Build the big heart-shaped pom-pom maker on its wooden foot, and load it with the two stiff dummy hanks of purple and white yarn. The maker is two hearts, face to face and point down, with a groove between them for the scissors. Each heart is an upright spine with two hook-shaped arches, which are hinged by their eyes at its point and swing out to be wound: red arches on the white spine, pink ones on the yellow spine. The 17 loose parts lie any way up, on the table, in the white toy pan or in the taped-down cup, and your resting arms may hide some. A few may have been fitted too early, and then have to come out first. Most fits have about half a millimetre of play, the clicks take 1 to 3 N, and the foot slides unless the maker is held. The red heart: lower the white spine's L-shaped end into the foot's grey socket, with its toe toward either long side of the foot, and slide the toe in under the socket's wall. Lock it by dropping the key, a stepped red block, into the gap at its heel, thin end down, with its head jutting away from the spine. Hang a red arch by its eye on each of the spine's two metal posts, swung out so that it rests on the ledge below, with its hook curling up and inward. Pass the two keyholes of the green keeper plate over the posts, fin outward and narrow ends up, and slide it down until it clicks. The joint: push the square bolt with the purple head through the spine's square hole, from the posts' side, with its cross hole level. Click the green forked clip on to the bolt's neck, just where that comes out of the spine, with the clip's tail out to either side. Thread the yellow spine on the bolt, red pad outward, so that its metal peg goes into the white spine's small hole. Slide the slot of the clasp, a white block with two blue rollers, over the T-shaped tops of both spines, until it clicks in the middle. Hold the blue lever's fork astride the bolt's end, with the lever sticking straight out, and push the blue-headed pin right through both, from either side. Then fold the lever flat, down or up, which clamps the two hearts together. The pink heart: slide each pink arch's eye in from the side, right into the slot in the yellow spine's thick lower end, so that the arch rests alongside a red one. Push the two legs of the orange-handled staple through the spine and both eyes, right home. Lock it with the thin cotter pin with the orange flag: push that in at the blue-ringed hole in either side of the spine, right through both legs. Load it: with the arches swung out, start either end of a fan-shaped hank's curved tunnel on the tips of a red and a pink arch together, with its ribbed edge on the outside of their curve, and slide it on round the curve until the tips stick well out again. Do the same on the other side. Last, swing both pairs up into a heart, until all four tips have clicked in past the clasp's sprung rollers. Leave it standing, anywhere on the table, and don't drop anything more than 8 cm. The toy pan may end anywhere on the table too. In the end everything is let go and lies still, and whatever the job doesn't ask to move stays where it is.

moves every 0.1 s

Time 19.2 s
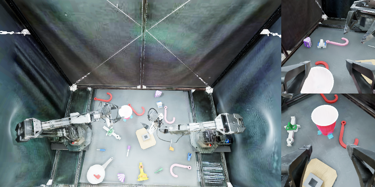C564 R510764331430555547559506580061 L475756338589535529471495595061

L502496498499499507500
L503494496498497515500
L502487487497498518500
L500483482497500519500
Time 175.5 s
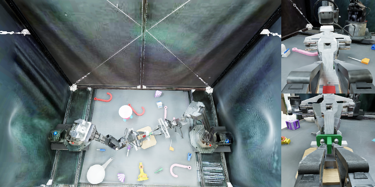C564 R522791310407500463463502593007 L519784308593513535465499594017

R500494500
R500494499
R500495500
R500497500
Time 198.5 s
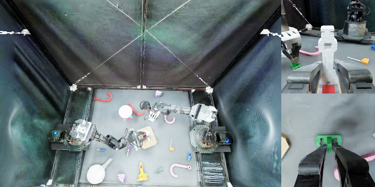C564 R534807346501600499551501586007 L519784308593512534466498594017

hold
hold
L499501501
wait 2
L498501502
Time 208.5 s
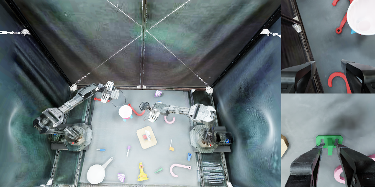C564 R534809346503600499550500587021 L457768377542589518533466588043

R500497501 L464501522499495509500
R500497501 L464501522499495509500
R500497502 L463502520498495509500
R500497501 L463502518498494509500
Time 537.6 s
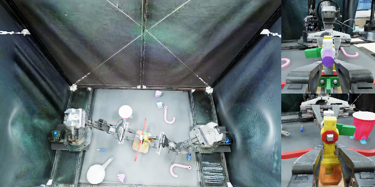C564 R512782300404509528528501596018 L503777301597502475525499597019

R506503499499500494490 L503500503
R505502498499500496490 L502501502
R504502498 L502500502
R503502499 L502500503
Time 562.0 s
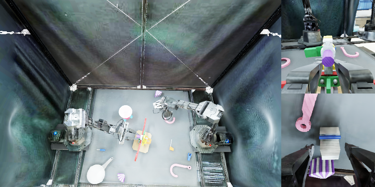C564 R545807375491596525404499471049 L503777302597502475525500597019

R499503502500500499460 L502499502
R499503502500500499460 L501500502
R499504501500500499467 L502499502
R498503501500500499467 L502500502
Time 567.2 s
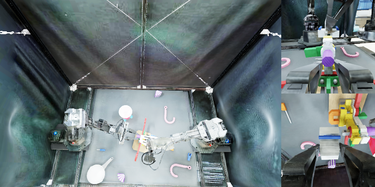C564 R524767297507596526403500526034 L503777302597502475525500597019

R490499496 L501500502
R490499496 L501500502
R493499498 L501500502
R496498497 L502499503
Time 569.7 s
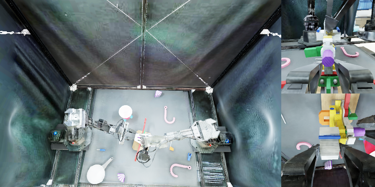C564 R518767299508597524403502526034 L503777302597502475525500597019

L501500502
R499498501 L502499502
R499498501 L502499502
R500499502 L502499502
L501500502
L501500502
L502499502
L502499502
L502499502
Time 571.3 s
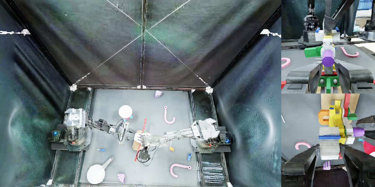C564 R518767300508597523403503524034 L503777302597502475525500597019

R501498500 L502499501
R501498499 L502499502
R500497500 L502499502
R501498499 L502499502
R501498500 L501500502
R500497499 L502500502
R501498500 L501500502
R501497500 L502499502
R500497499 L502499502
L501500502
R501498499 L502499502
R502497499 L501500502
R503496499 L501500502
R503496499 L502499502
R502496498 L501500502
R502496498 L501499502
R502496498 L501500502
R502496498 L501499502
R502496498 L501500502
R502496498 L501499502
R502496499 L501500502
R502497499 L502499502
R502496499 L501500502
R502497498 L502499502
R502497498 L502499502
R502497498 L501500502
R501497499 L501500502
R502497498 L502499502
R499496499 L501500502
R496496499 L501500502
R495496499 L502499502
R494498500 L502499502
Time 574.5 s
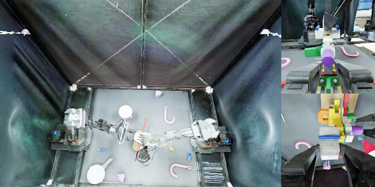C564 R517765299509597523403503524034 L503777302597502475525500597019

R493500501 L501500502
R494500501 L502499502
R494501501 L502499502
R495501501 L501500502
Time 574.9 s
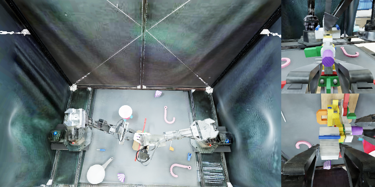C564 R517765299510597522403504524034 L503777302597502475525500597019

R495500500 L501500502
R495501500 L501500502
R495501500 L502499502
R495501500 L501500502
R495501501 L501500502
R495501501 L502499502
R495501501 L501500502
R495500500 L501500502
R495500500 L502499502
R495501501 L501500502
R495501502500496502490 L502499502
R495502503500493502490 L502499502
R494501503500491503490 L502499502
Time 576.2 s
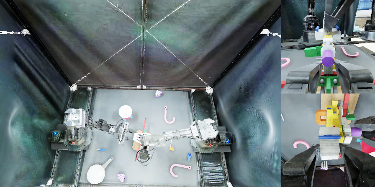C564 R516766300508597523402503519034 L503777302597502475525500597019

R496500504500491503490 L502499502
R501499501500494501490 L502499502
R502498501 L502499502
R502499500 L502499502
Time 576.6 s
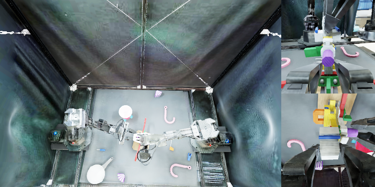C564 R515766300505597523401502513034 L503777302597502475525500597019

R502499500 L502499502
R502499500 L501500502
R502499500 L501500502
R502499500 L502500502
R502499500 L502500502
R502499500 L502499501
R502499500 L502500502
R502499500 L502499502
R502498500 L502499501
R502499500 L502499502
R502499500 L502499502
R502499500 L502499502
R499498500500506500490 L502499502
R496497499501513499490 L502499502
R496497499501511500490 L502499502
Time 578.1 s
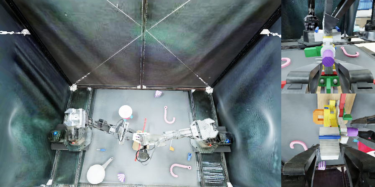C564 R515766300507597523402502520034 L503777302597502476524500597019

R494499500500506500490 L502499502
R492499501 L502499502
R492499502 L502499502
R495498501
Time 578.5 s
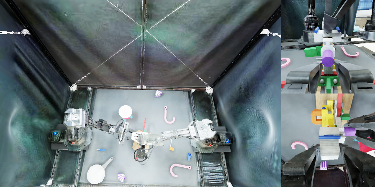C564 R513766301508597522403503523034 L503777302597502475525500597019

R496498500 L502499502
R497498500 L501500502
R497498501 L501500502
R497499500 L502499502
R497498500 L502499502
R497498500 L502499501
R497498500
R497498500
R497498500 L502499502
R497498500 L502499502
R497498501 L502499502
R497498500 L501500502
R494499501 L501500502
R491499501 L502499502
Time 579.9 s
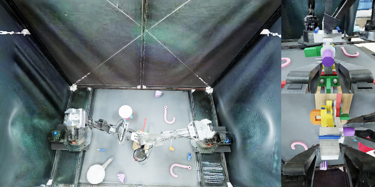C564 R512766301508597522403503523034 L503777302597502475525500597019

R492498501 L501500502
R491498502 L502499502
R490498503 L501499502
R492498502 L502499502
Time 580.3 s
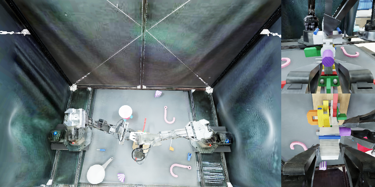C564 R510766301509597522403503524034 L503777302597502475525500597019

R494499501 L501500502
R496498501 L501499502
R496498501 L502499502
R497498500 L502499502
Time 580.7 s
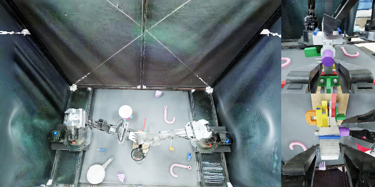C564 R510766301508597522403503524034 L503777302597502475525500597019

R497498501 L502499502
R498498500 L502499502
R498498500
R498498500 L502499502
R498498500 L501499502
R498498500 L502499502
R498498501 L502499502
R498498500 L502499502
R498498500 L502499502
R498498500
R496498500500500499490
R496497501500500498490 L502499502
R497497500 L501500502
L502499502
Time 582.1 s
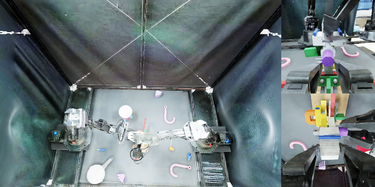C564 R509766301510597522403505524034 L503777302597502475525500597019

R500498500 L502499502
R501498500 L502499502
R501498500 L502499502
R502498499 L502500502
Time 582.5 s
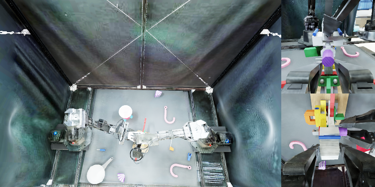C564 R508766302510597522403505524034 L503777302597502475525500597019

R502498500 L502499502
R502498499
R503498499 L502499502
R503498499 L502499502
R503498499 L502499502
R503498499
R503498499 L502499502
R503498499 L502499502
R504497500 L502499502
R503498499 L502499501
R503498499 L502499501
R503498499 L501500502
R503498499 L502499502
R505498497499500498490 L502499502
R507498494498500496490 L501500502
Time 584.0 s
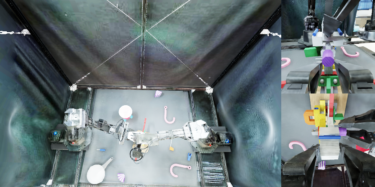C564 R508766302510597522403505524034 L503777302597502476524500597019

R507497495499500496490 L502499501
R506498495499499497490
R503498498500500500490 L501499502
R501497500501500502490
R501497500 L501499502
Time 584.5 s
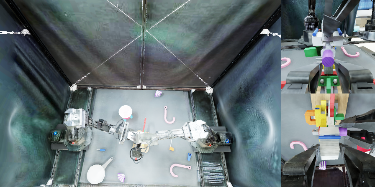C564 R508766302511597522403505524034 L503777302597502476524500597019

R502497499
R504496498
R504497497
R505497498
R505497498
R505497497
R504497497
R505497498
R504497498
R504497498
R504497498
R504497498
R504497498
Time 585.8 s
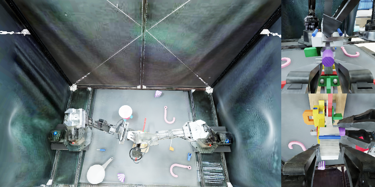C564 R508766302510597522403504524034 L503777302597502476524500597019

R504498498
R503498497
R503498498
R502497498
R502497498
R502497498
R502497498
R502497498
R502498498
R502497498
R502497498
R502498498
R502497498
R503497497499500499490
R505498496499500498490
R506498495499499497490
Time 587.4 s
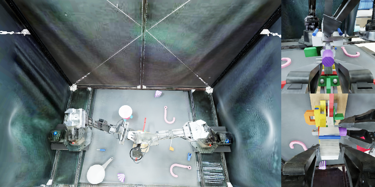C564 R509766302511597522403505524034 L503777302597502476524500597019

R506498494498499496490
R505498493498499497490
R503498494
R499499497500499501490
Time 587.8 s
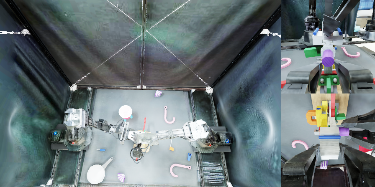C564 R510766302513597522403507525034 L504777302597502476524500597019

R497498499500499503490
R496498499500499503490
R498498498
R498499498
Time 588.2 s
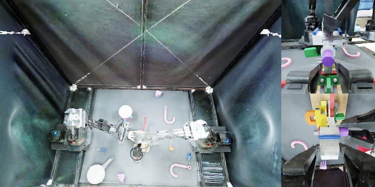C564 R509766302512597522403506525034 L504777302597502476524500597019

R498499498
R498499498
R498499498
R498498498
R498499498
R498499498
R498498498
R498498498
R498498498
R498498498
R498498498
R500498498500498501490
R502498498501497502490
R502498498
R501498498
R499497497
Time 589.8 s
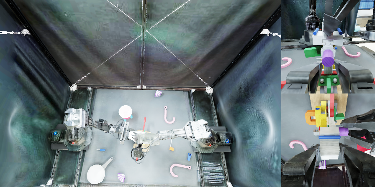C564 R510766302510597523403504523034 L504777302597503476524500597019

R498498497
R499498498
R498497497
R499498498
R499498498
R498497497
R499498497
R499498498
R499498498
R499498497
R499498498
R498497498
R499498498
R499498498
R499498498
R498497498
R499498498
R500498498499500499490
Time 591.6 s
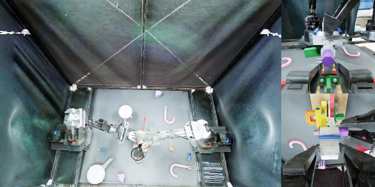C564 R510766302510597523403504523034 L504777302597502476524500597019

R500498497
R500499498
R500500498 L500502499
R499500499
R499500499500500500490
hold
L500502499
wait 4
L500502499
hold
hold
hold
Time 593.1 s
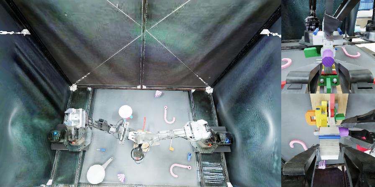C564 R510766302510597523403505523034 L504777302597502476524499597019

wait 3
R499501501
R499504501
R499503501500500500520
R499503501500500500520
R500503501501500500517
R501505503
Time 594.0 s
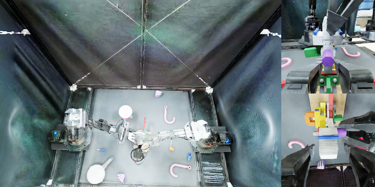C564 R509765301509597523402503522052 L504777302597502476524500597019

R502505505
R502506505
R502506505
R503506505
R503505505
R503506505
R503506505
R503506505
R503506505
R503506505
R503506505
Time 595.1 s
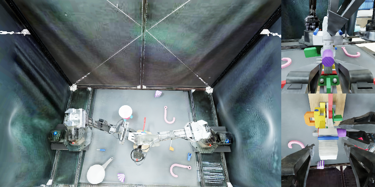C564 R509765301508597523402503522052 L504777302597502476524500597019

R503504504
R503504504
R502504505
R502504504
R502504504
R502504504
R502504504
R502503504
R502503504
R502504504
R502502503
R501502504
R502503503
R501502503
R501503504
R501503503
R501503503
R501503503
R502502504
R501502503
R501503504
R501503503
R501503504
R501502504
R501502504
R501502503 L499501501
R501503504 L500501501500500500517
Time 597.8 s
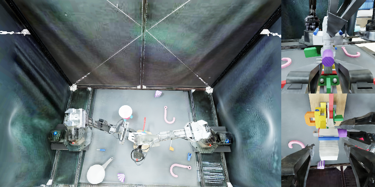C564 R509766301509597524402504522052 L503778302597503476524500597021

R501503503 L500500501500500500517
R501503503 L500500501500500500512
R501502504
R501502503
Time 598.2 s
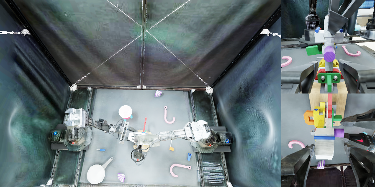C564 R509766301509597524402504522052 L503778303597503476524500597035

R501503503 L501498500
R501503503 L501498500
R501503503
R501503503
R501502503
R501503504
R501502504
R501503503
R501503503
R501502504
R501503504
R501503503
R501502503
R501502503
R501502503
R501503503
R501502503
R501502503
R501502504
R499486500
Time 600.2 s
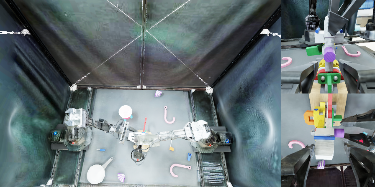C564 R509765301509597524402504522052 L503778303597503476524499597035

R498471496
R499467484495500501484
R500473473491499502484
R502485463487497504490
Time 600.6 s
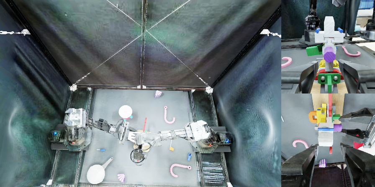C564 R509755298508598519403503523038 L503778303597503476524499597035

R503491457485497506500
R503492460486497506500
R504493459486498506500
R503494458485498506500
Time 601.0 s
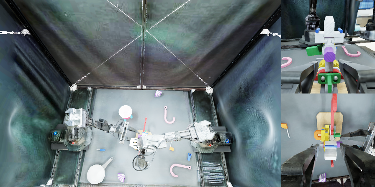C564 R510752282500600501402499520037 L503778303597503476524499597035

R503494459485498506500
R503495458485499505500
R503494457485500505500
R503494458485500505500
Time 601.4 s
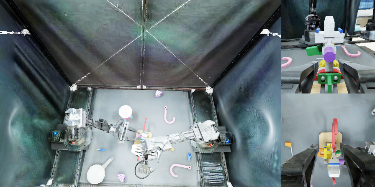C564 R510750268493598483402496520037 L503778303597503476524499597035

R504492457485500505500
R504491456484501504500
R504491458485501504500
R505491457484501503500
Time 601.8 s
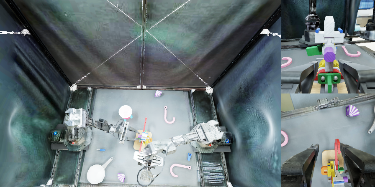C564 R511746254487593466403494523037 L503778303597503476524499597035

R505489456483501503500
R504489460484502503500
R504488460484503502500
R505486458483503502500
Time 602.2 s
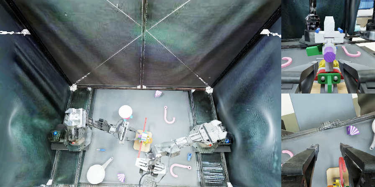C564 R513742241482585450404495527037 L503778303597503476524499597035

R505487462485503501500
R505485462484503501500
R506484459482504500500
R505486466485504500500
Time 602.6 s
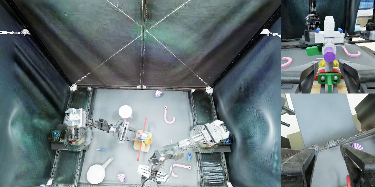C564 R514736229478574436405499532037 L503778303597503476524499597035

R505484466484505499500
R505482463482506498500
R504485471485505498500
R504483471484505498500
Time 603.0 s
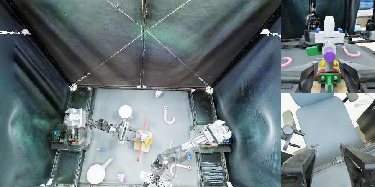C564 R515731218474561425407507537037 L503778303597503476524499597035

R504480469481507497500
R504478466479509495500
R504478466479510494500
R503479470480510493500
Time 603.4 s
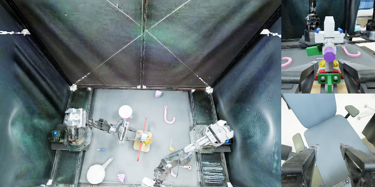C564 R516723208468544416413521544037 L503778303597503476524499597035

R501480474480511493500
R500482477480511492500
R499483479481512491500
R497486483482512490500
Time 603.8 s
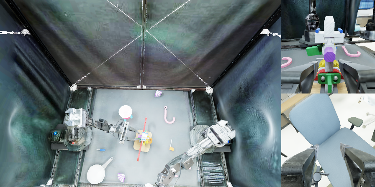C564 R516716201459528413422540549037 L503778303597503476524499597035

R497489485482512490500
R495492489483513489500
R495494491484513489500
R495498493485513488500
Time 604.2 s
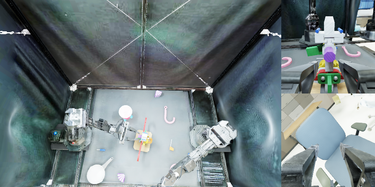C564 R514713197449516416437559550037 L503778303597503476524499597035

R495501495486513487500
R494506497487514487500
R494508498488514487500
R494512501489515486500
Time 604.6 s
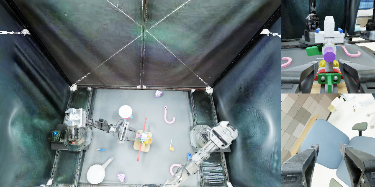C564 R511714197437512424456576548037 L503778303597503476524499597035

R495515502489514486500
R495520504490515486500
R496522506491515485500
R498525507492515485500
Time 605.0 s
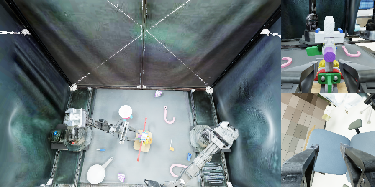C564 R509720200426517435482588543037 L503778303597503476524499597035

R499529507493515486500
R502532508496514487500
R503534509498514487500
R504538511498515485500
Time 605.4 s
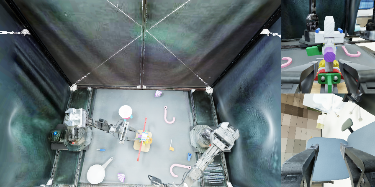C564 R509730204418526448506593537037 L503778303597503476524499597035

R506540512499515484500
R508544513500516484500
R510547513501515484500
R508536508502510489500
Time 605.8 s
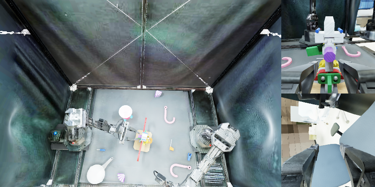C564 R512741209416539463529591530037 L503778303597503476524499597035

R510535508502509489500
R511542511503511487500
R510536508503509490500
R512538510504509489500
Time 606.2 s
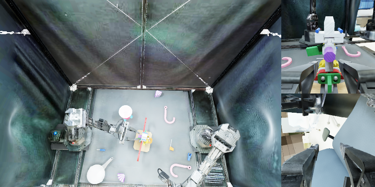C564 R515749213417549473542587526037 L503778303597503476524499597035

R515541512505510488500
R514538511505509489500
R517537512505509489500
R519540514506510488500
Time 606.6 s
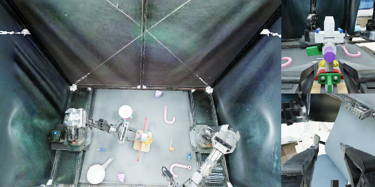C564 R521760218422561485558579520037 L503778303597503476524499597035

R518538513506509489500
R520537514507509489500
R522538515507510488500
R521535515507509489500
